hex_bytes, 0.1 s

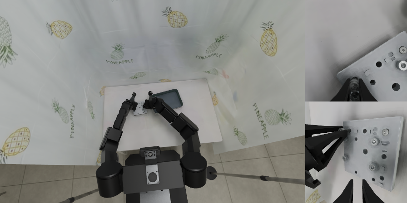R -88 1183 464, -66 75 5, 75 65 13, 11. L -180 1229 508, 18 87 45, 92 2 -40, 11. Camera 1292, -1 92 40, 100 2 0

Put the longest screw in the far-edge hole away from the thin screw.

83884A7E67AE7BE6A4E49800800800800800800EE9
